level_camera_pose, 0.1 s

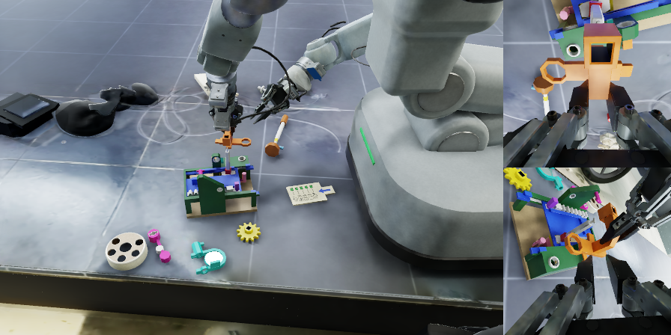R 8 674 1002, -71 42 -57, -60 -78 17, 16. L -67 696 959, 4 96 27, -100 1 8, 16. Camera 873, 0 65 76, 100 0 0
R502669501429542443440422517016 L483674490504596527400501508016

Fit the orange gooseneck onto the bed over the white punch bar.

L483676490503596527401501510000
